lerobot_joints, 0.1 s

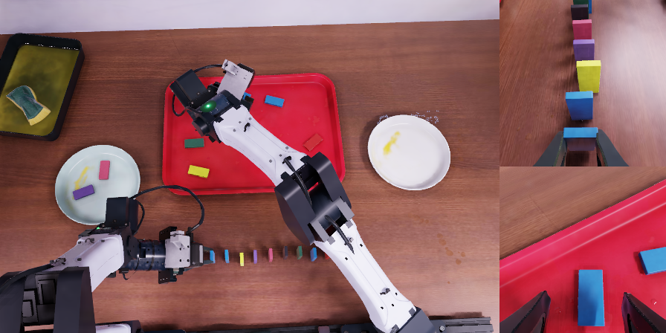R joints 38 155 136 -46 43 58, 536 34 43, 67 -33 -67, -48 -88 -4, 45. L joints 2 87 23 -26 59 92, 171 109 46, 4 -86 -51, -100 -2 -4, 19. Camera 27 28 902, 36 -1 -93, -4 -100 0
{"right_j1.pos": 37.8, "right_j2.pos": 155.0, "right_j3.pos": 136.5, "right_j4.pos": -46.3, "right_j5.pos": 42.6, "right_j6.pos": 58.2, "right_grip.pos": 47, "left_j1.pos": 1.5, "left_j2.pos": 86.9, "left_j3.pos": 23.2, "left_j4.pos": -25.5, "left_j5.pos": 59.2, "left_j6.pos": 91.8, "left_grip.pos": 20}

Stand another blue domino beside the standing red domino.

{"right_j1.pos": 37.8, "right_j2.pos": 155.3, "right_j3.pos": 135.0, "right_j4.pos": -45.0, "right_j5.pos": 42.4, "right_j6.pos": 57.8, "right_grip.pos": 48, "left_j1.pos": 1.5, "left_j2.pos": 86.9, "left_j3.pos": 23.2, "left_j4.pos": -25.4, "left_j5.pos": 59.2, "left_j6.pos": 91.8, "left_grip.pos": 14}
